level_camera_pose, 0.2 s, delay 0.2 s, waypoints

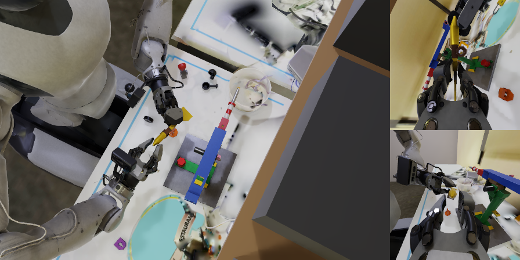R -114 996 260, 59 -8 81, 81 -4 -59, 28. L -68 1025 331, 34 0 -94, -47 87 -17, 12. Camera 1199, 0 96 29, 100 0 0
R471749315559492581581496441028 L483756333534500406453587483012

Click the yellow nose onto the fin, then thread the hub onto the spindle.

R476742315561503579579499439100 L483756333534500406454588484000
